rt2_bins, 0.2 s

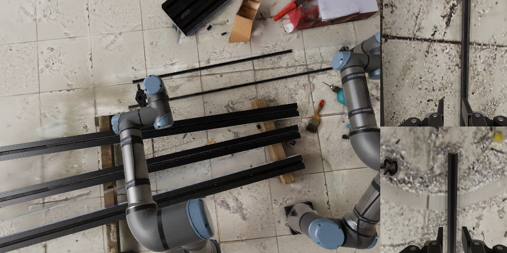R 734 -719 47, 0 0 -100, -100 3 0, 27. L 735 229 106, 0 0 -100, 100 -2 0, 27. Camera 487 147 1198, 9 -2 -100, -23 -97 0

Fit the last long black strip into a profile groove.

0 128 128 128 128 128 128 179 134 95 113 128 128 128 178
